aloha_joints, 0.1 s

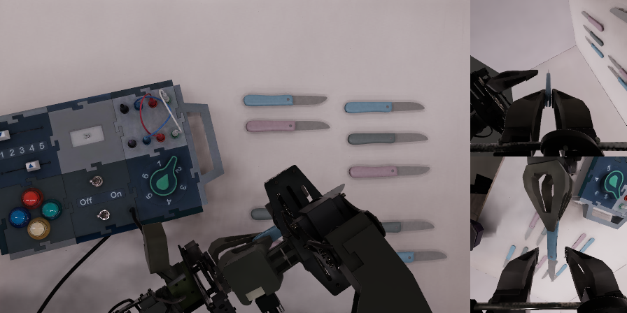R joints 29 -9 30 -2 69 -89, 261 -153 214, 1 0 -100, 87 50 1, 46. L joints -60 24 52 1 -76 -63, 237 -112 194, 50 -87 0, 38 22 -90, 8. Camera 301 -4 844, 8 -11 -99, -4 -99 11
[-1.041, 0.410, 0.910, 0.012, -1.331, -1.102, 0.12, 0.506, -0.153, 0.515, -0.038, 1.201, -1.557, 0.66]

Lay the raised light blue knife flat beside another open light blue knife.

[-1.042, 0.407, 0.909, 0.011, -1.328, -1.285, 0.00, 0.518, -0.125, 0.512, -0.033, 1.201, -1.554, 0.67]
